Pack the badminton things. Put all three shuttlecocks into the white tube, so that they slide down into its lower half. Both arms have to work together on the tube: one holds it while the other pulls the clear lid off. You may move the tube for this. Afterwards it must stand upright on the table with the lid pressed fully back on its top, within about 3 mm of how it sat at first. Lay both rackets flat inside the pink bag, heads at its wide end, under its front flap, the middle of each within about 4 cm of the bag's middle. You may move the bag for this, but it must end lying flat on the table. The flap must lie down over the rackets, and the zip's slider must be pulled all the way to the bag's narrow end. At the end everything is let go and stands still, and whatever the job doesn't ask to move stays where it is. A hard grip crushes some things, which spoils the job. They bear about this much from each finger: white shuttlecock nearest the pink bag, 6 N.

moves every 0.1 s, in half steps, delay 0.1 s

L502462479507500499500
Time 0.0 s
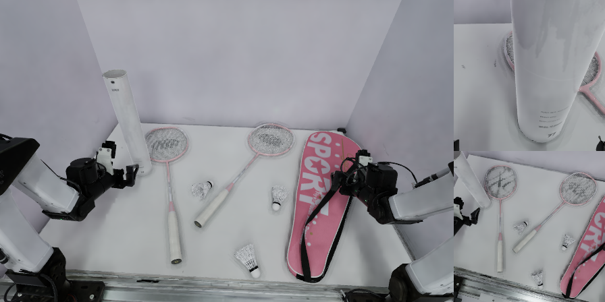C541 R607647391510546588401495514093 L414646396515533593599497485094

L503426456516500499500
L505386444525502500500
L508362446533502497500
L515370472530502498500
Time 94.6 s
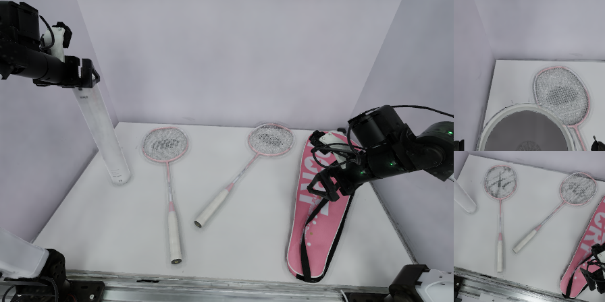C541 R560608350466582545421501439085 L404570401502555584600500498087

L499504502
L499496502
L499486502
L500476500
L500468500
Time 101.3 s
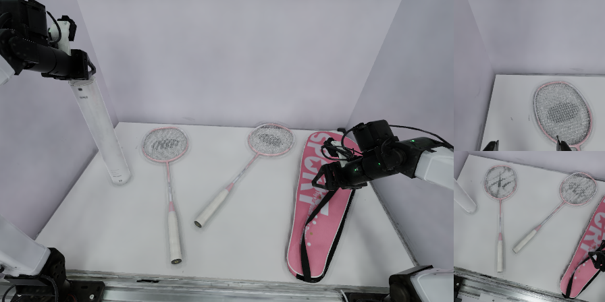C541 R573628366464583542407472477062 L405567410502550586600500497040

R560554561493548560488 L662416468527544496500
R565550553495548561492 L667414462528546494500
R571542542499548563487 L661430474527540492500
R573540532501548562492 L655448485524536490500
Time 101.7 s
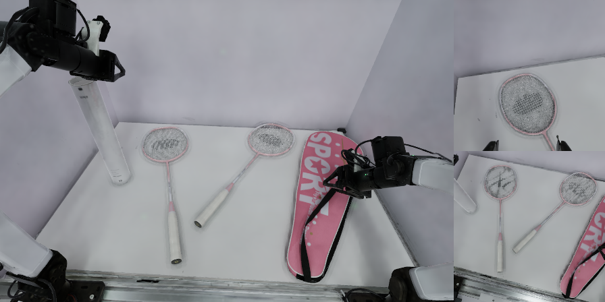C541 R586641374457577547415448508048 L429567406521554582597500475040

R559526520505538555491 L640486509515526490500
R545514513510530546495 L625518528508516489500
R533502511511522540493 L615542536503508490506
R533502506511520535495 L612550537501504489506
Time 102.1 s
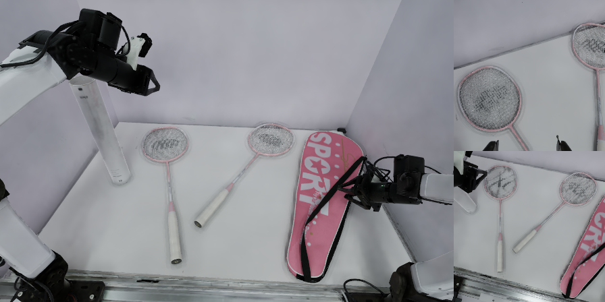C541 R599649375453567558436429529036 L453582404533564569591498458042

R536504501508520536493 L614544529504504488507
R536508492508520536495 L617542523507504488500
R533506488509520534493 L614544515508502489500
R532506487509520534500 L617548510508502489500
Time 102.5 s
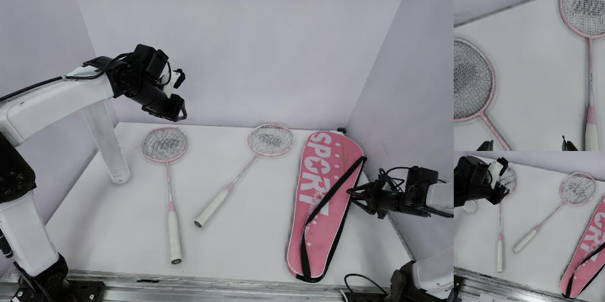C541 R607652373452559565452420537028 L468603403532576556589496454048

R519498494509512525500 L614552504508502489505
R506490501509504516500 L614554499508502489505
R494486506509498509500 L611558491509502491506
R491486504507496508500 L609560486509502491500
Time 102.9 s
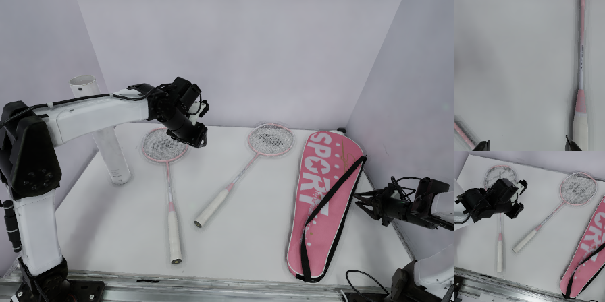C541 R611653372453554570461416539026 L480622397529584546587497451053

R490490502505496507500 L596540490513500489500
R491492500503496506500 L582522496514498487500
R492496498503496504500 L571502506517498484500
R494498499 L570494510518498483500
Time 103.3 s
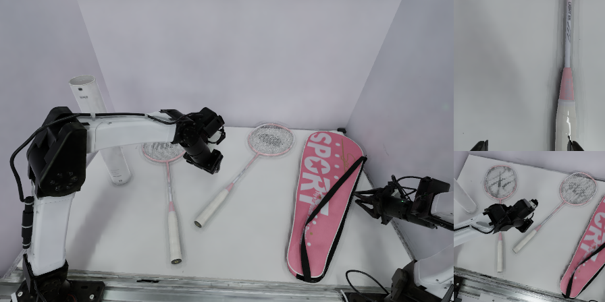C541 R610652372451552570463415537026 L490641388523590537585500448055

L568502504517498484500
L570510496516500486500
L569512494516500486505
L569512494516500486505
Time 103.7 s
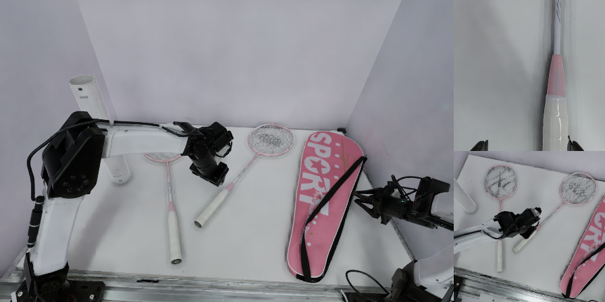C541 R610652372450551570463414536026 L493651382519593533584502446056

L562488510518498483500
L555466525520496479500
L549448535522494475500
L546440540525494475500
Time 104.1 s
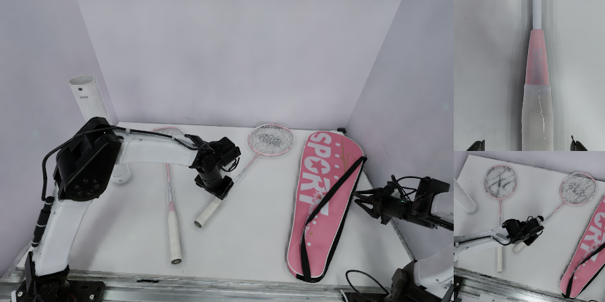C541 R610652372450551570463414536026 L495657378516594531583504445059

L546440540523496474500
L546440540523496474500
L545442535522498475500
L540446530518498478500
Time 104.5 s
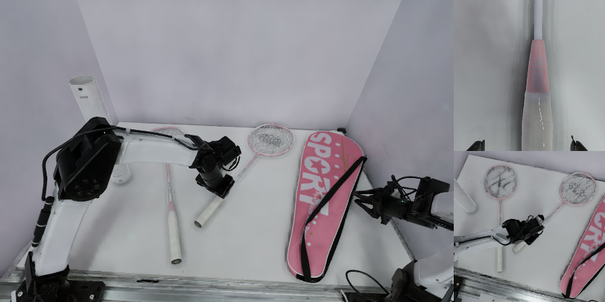C541 R610652372450551570463414536026 L497657380518593534584504446059

L533450524517500482500
L527456517512500486500
L521462511508500489500
L515474506505502491500
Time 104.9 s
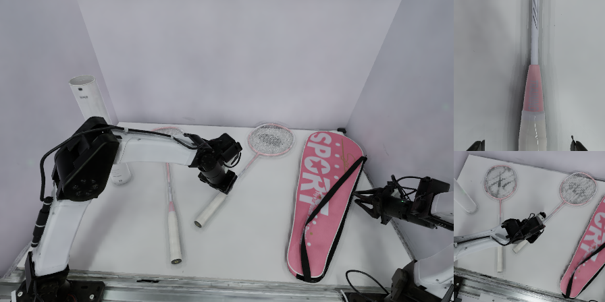C541 R610652372450551570463414536026 L500652383523589540585502447059

L508486502
hold
L499504497
L499506497
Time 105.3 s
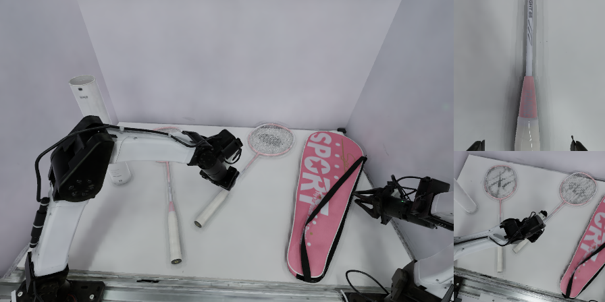C541 R610652372450551570463414536026 L501650384526587541585500447059

L499506497
L499506497
L499504497
L498506499
L498504499
L498504499
L498504499
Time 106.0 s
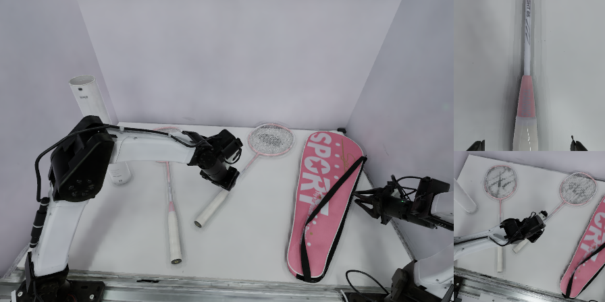C541 R610652372450551570463414536026 L502650384526587541585499447059

L498504499
L496506500
L496506498
R497522501 L496526498
R495540504 L497546496
R490554510 L496564498
R485548519 L495584497
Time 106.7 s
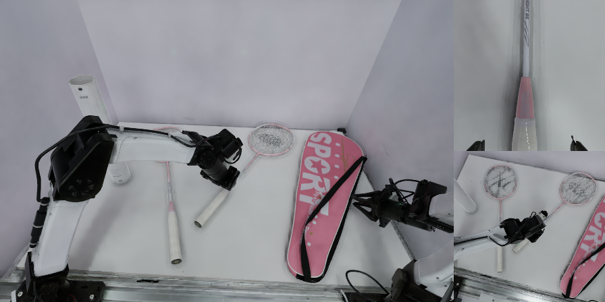C541 R609656371450552569464415539026 L502650384527587541584499446059

R480522534509500496500 L493592496
R476500546512502495500 L493594496497500505500
R475486552512502495500 L493584496
R472488549508504498500 L495576497
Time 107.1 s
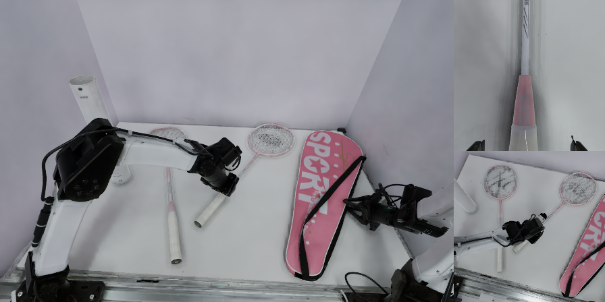C541 R604662374449553568463415538026 L502659384527587541584499446059

R485488537507506499500 L495562497
R496488529507506499500 L493552496
R505488521504506500500 L491546495
R503488515504504500500 L489542494
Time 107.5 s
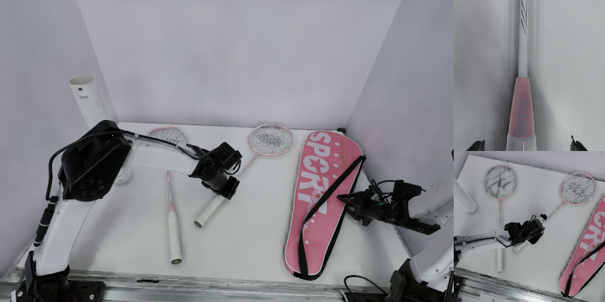C541 R602662377449553568463415538026 L503661384528587541584499446059

R501490514 L488544493497500505500
R500490513 L487544491496500507500
R500490513 L487540491496500507500
R499492511 L491526495
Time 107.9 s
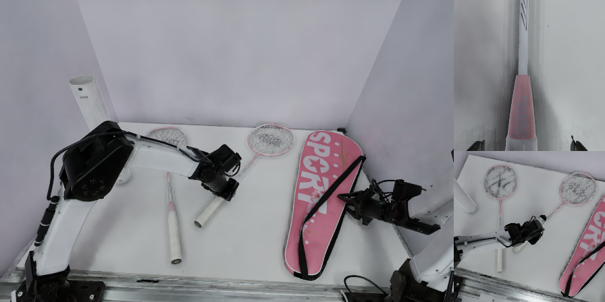C541 R602662378450552569464415538026 L502664384527587541584499446059

R501494507 L496508500
R502496505 L501496503
R502496505 L501494503
R502498505 L499496502
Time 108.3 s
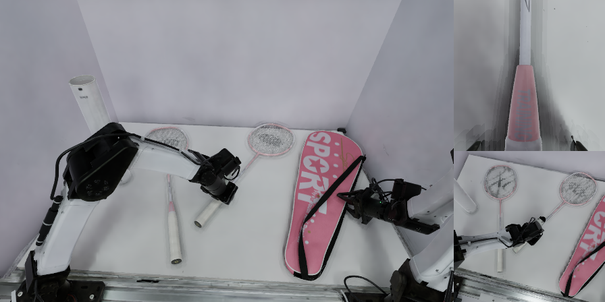C541 R602661378450551570464415537026 L501667383526588540584500446059

R501498503 L499496502
L499496502
hold
hold
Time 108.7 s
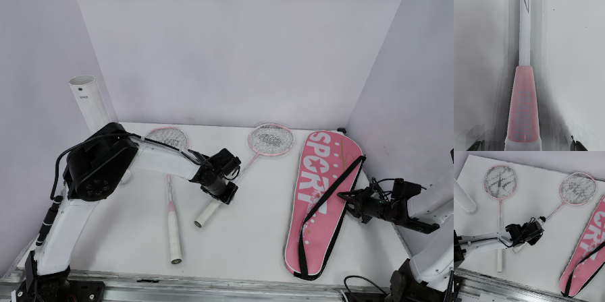C541 R602661379450551570464414537026 L501667383526588540584500446059

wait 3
R499496502500500500493 L500496500500500500460
R498494504500500500493 L500498500500500500460
R497490505500500500489 L500498500500500500460
R497488505500500500493 L501498498500500500476
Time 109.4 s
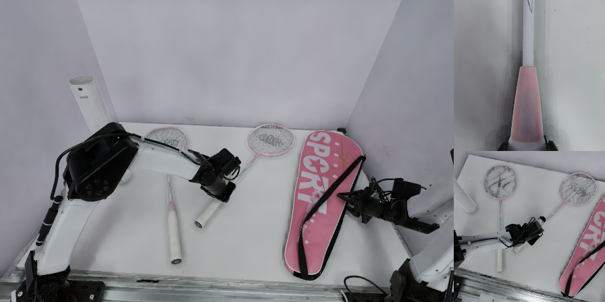C541 R602661379450551570463414537017 L501667383525588540584500446025

R497486505500502500491 L500498500500500500476
R497486501497502501494 L500498500500500500476
R497486501497502501488
R498490499495504502492
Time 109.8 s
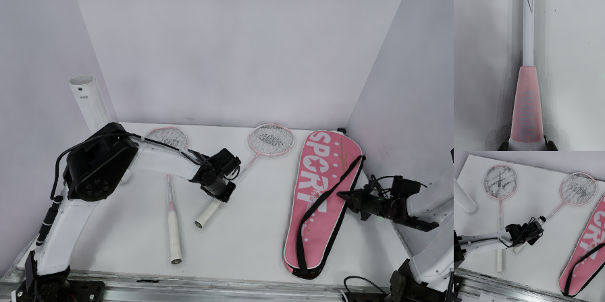C541 R601658381449549571463413533002 L501667383525588540584500446025

R497496496481504488500 L501466494503500499490
R499498497471502473500 L500434491
R497496496463502462500 L489402483504496497490
R502500492457502457500 L481374476505492496490
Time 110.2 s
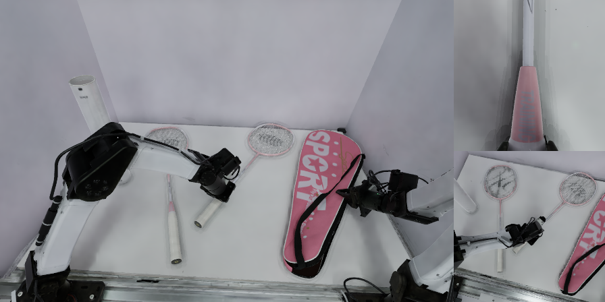C541 R600656383454558568456419540002 L500664382524589540584501446025

R503512481451504456499 L448384466508476493490
R507520474446506453499 L416408458508460493490
R508520472446504453499 L381450446505448496490
R509516471447504451499 L368478446502440496490
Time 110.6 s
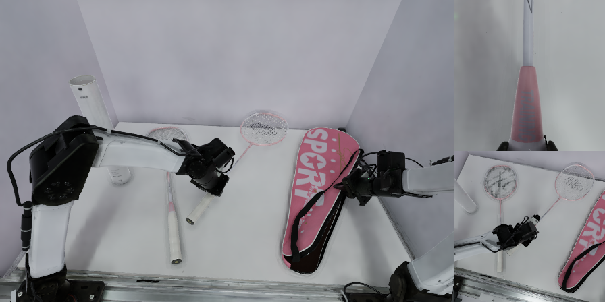C541 R598654385468577555442438553001 L490650375520587544590502456025

R511516470448504450499 L366488449505436496490
R512522468445504450499 L369486453506434494490
R516526465443506449499 L370482454508434493490
R519524465443506449499 L370480456508434493490
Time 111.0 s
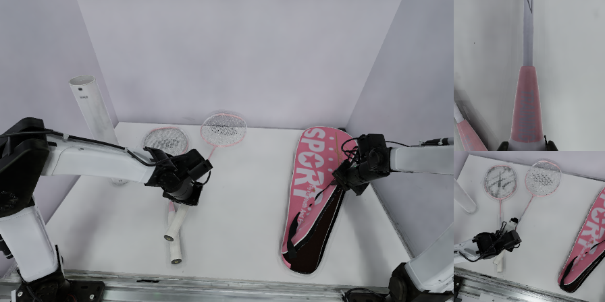C541 R596653387485591539431462562001 L469651365506588547598503481025

R521520464444508448499 L375496459509438496490
R522518462445508446499 L380514461508440498490
R526514459457508457499 L412538478507454499490
R531512458469506468499 L442552494504466500490
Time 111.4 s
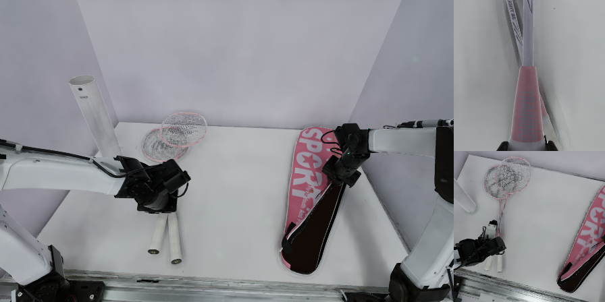C541 R594655388503598520426489566002 L452652357495587548600502506025

R536508458480506478499 L473556508505480498490
R535506464485506481499 L491558520509486496490
R530504473488506485499 L498550521509488496490
R529504475490506485499 L499540520509490496490
